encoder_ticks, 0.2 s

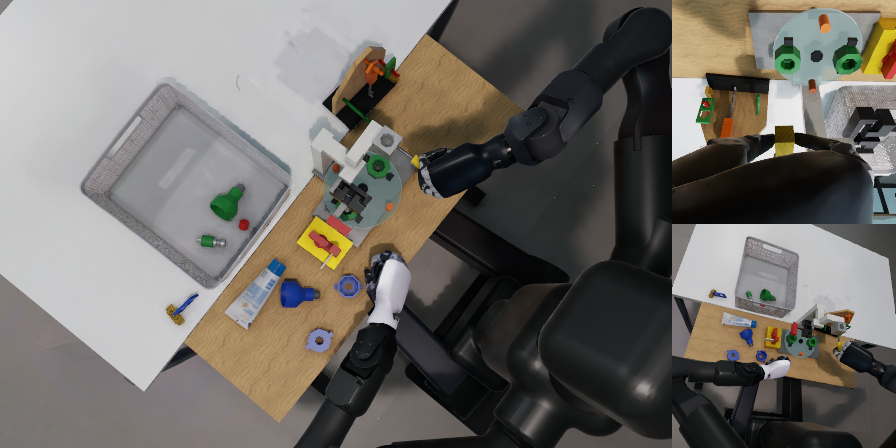R joints -76 -66 60 -45 -39 -4 32, 359 -126 252, 51 1 -86, -1 100 0, 13, tips -30 99 159, -34 133 174, -32 94 110, -52 98 108, -68 101 103. L joints -46 47 -78 -34 89 -6 -15, 319 45 38, 66 -10 -74, -15 -99 0, 46, tips -7 104 161, -6 173 167, 9 105 109, 27 109 111, 48 115 108. Camera 356 140 1351, 6 -8 -99, -81 -59 0
1185,1294,2735,1531,1606,2005,2418,13,-30,99,159,-34,133,174,-32,94,110,-52,98,108,-68,101,103,1519,2581,1165,1662,3056,1980,1875,46,-7,104,161,-6,173,167,9,105,109,27,109,111,48,115,108

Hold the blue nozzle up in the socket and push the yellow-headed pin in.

1185,1294,2735,1531,1606,2005,2418,0,-30,98,159,-34,134,174,-32,94,110,-52,98,108,-68,101,103,1521,2579,1162,1661,3060,1981,1873,37,-7,106,161,-6,170,167,9,105,109,27,109,111,48,115,108
